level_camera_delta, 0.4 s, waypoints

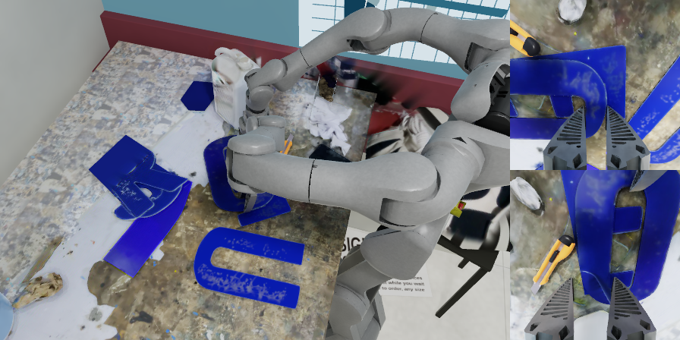R 0 1178 1006, -5 98 18, -97 -1 -23, 90. L -25 1189 781, -17 99 -4, 25 0 -97, 49. Camera 1210, 0 79 61, 100 -1 0

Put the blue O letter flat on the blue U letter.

R492510503503500500501 L500500500500500500492
